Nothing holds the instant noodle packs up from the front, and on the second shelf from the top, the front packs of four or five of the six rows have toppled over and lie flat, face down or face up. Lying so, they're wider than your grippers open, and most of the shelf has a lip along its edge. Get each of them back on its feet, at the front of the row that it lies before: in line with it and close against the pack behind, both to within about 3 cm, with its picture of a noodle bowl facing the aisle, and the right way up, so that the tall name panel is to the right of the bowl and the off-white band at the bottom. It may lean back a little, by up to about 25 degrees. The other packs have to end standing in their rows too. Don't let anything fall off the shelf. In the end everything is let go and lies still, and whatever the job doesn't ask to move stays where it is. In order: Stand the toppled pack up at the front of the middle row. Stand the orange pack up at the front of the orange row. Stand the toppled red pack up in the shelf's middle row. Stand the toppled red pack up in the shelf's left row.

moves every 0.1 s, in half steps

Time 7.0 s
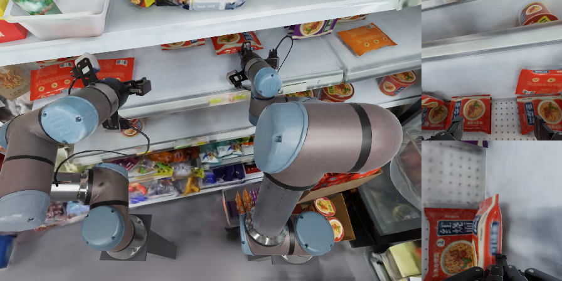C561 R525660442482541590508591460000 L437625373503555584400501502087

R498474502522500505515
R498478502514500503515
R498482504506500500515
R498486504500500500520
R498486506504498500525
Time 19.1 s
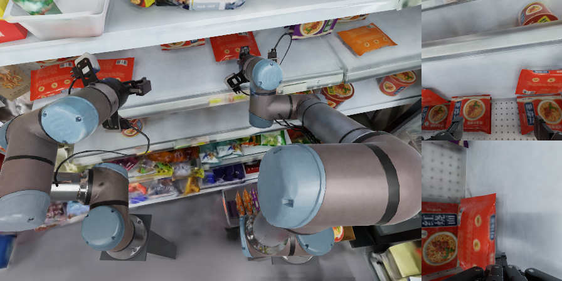C561 R523660429485558580511581443000 L437625373503555584400501502087

R505530518492502498500
R505528520492502498500
R503526522494500498500
R501520524
R499516526
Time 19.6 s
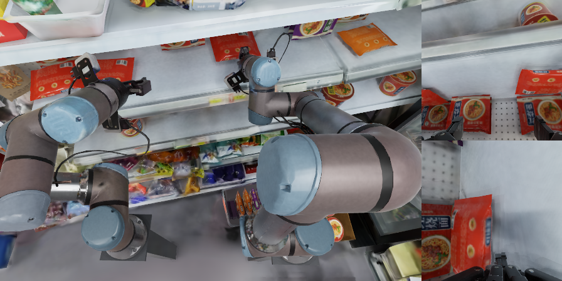C561 R524664432486561578511579440000 L437625373503555584400501502087

R497512526
R497510526
R497508526
R497508524
R497506522
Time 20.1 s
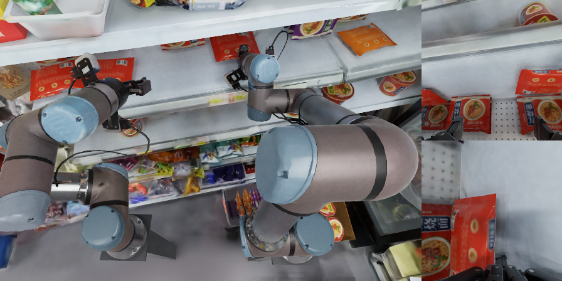C561 R523665436486561578512579440000 L437625373503555584400501502087

R497506520
R497506518
R497506516
R497506514
R497504512
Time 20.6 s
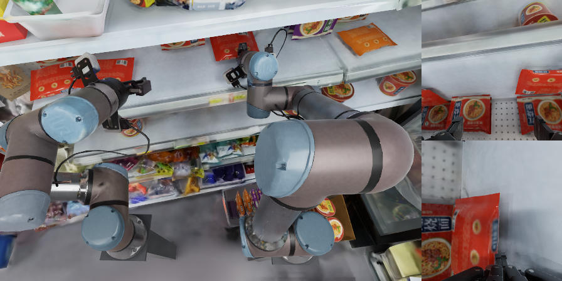C561 R523665438486561578512579440000 L437625373503555584400501502087

R497504512
R498504510
R498504510
R498506510
R497506512498498500500
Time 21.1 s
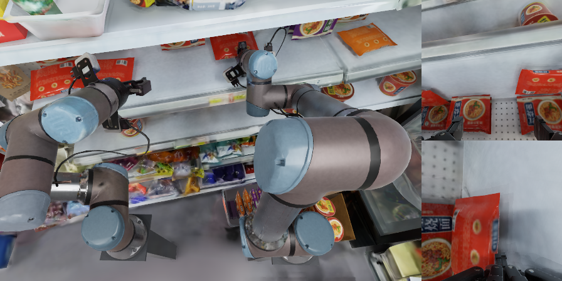C561 R522665440486561578512579440000 L437625373503555584400501502087

R497506512
R497506512
R500500500500500500500
R500500500
R500500496
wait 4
R500488502510498502500
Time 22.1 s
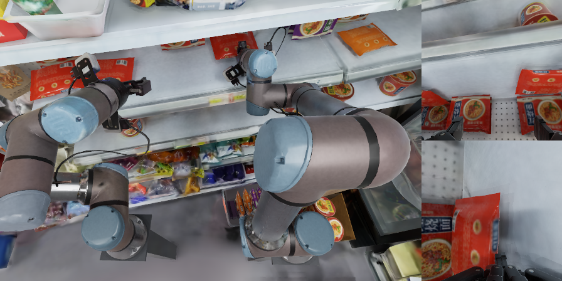C561 R523665440486561578512579440000 L437625373503555584400501502087

R500478504522498505500
R500468504534498508500
R500462506542498510500
R500460506546498510500
R500460504546498510500
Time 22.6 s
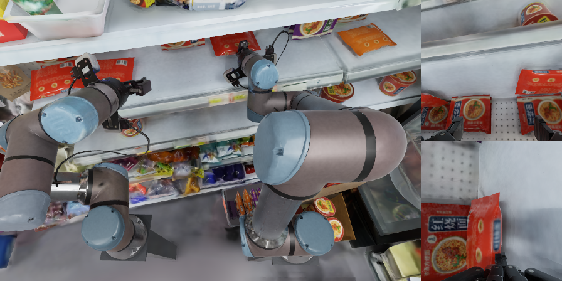C561 R522661441483549586510587452000 L437625373503555584400501502087

R498466504538500508514
R500472502530500507505
R500480502520500505515
R500484502512500503515
R500488504504500500515
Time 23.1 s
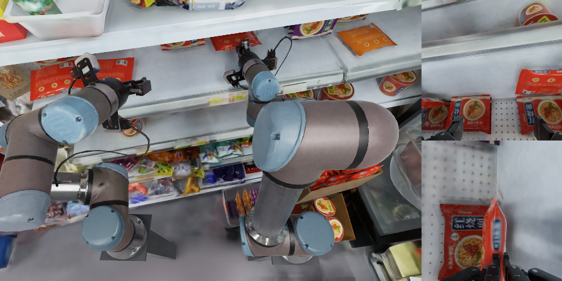C561 R522655442481532593506595468010 L437625373503555584400501502087

R500492504500500500520
R498492508502500500525
R498490510506500502523
R497486516516500503523
R497484522524500505521
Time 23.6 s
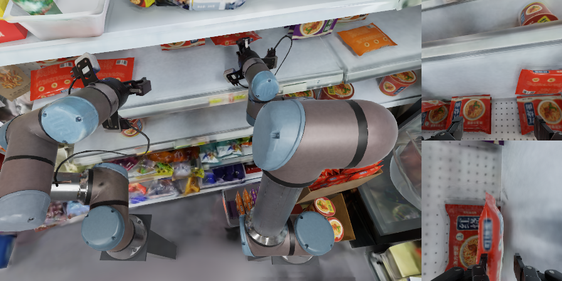C561 R522653443481529594506596472038 L437625373503555584400501502087

R495480526532500508518
R495478530536500508516
R495464530526500505524
R495452530514500503522
R492450540504500502517
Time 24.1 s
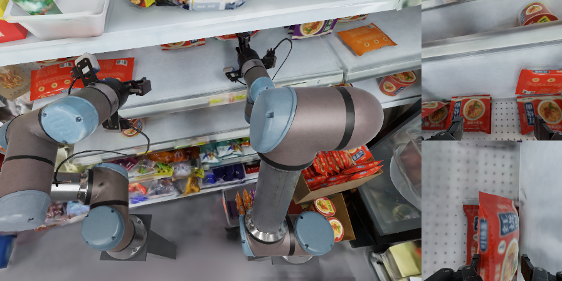C561 R521648447481515597503599486061 L437625373503555584400501502087

R490452550498500500516
R487452557494500500500
R487456563492500498500
R487460567490500498500
R487464569488500497500
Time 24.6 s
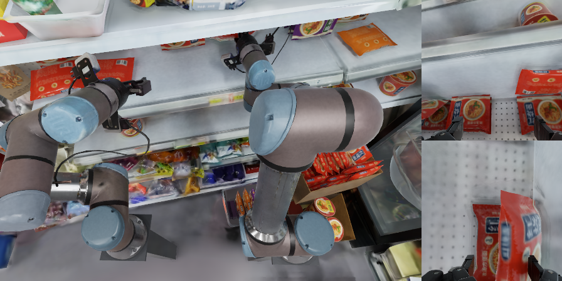C561 R520642454481517597503599484071 L437625373503555584400501502087

R486470571490500498500
R486478571492500500500
R487486565
R487492559
R489498554
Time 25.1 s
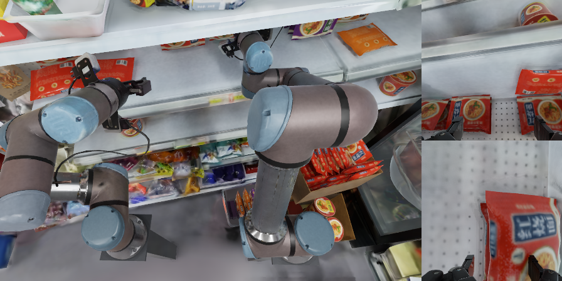C561 R518637465481521596504598480071 L437625373503555584400501502087

R490502550
R492504544
R492504538
R494504532
R495506526
